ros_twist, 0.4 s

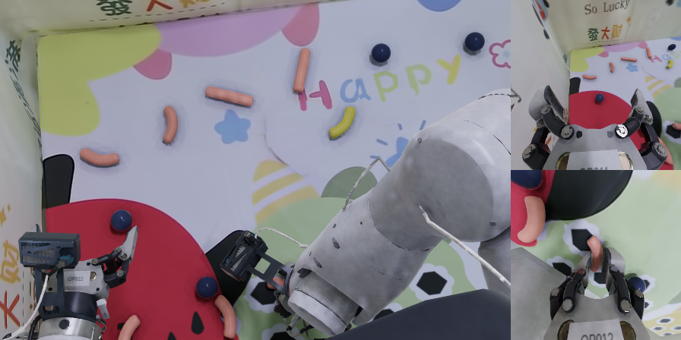R 248 -22 15, 17 17 -97, 72 -69 0, 17. L 356 248 183, 95 -14 -26, -15 -99 -2, 126. Camera 116 50 1042, 31 -5 -95, -15 -99 0

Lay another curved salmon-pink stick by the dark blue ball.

right_twist: {linear: {x: 0.013, y: 0.047, z: 0.136}, angular: {x: -0.01, y: 0.02, z: 0.25}}
right_gripper: {position: 0.003}
left_twist: {linear: {x: 0.000, y: 0.000, z: 0.000}, angular: {x: 0.00, y: 0.00, z: 0.00}}
left_gripper: {position: 0.126}
